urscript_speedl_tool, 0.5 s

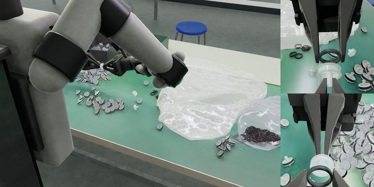R -143 557 1051, -86 31 41, 43 0 90, 23. L -184 567 1073, 89 11 -45, -45 2 -89, 4. Camera 692, 0 55 83, 100 0 0

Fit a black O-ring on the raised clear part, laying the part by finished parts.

speedl(in_tool([-0.001, 0.000, 0.010, 0.00, 0.00, 0.00]), a=5) # right
rq_move(212) # right
speedl(in_tool([-0.001, 0.001, 0.000, 0.00, 0.00, 0.00]), a=5) # left
rq_move(255) # left
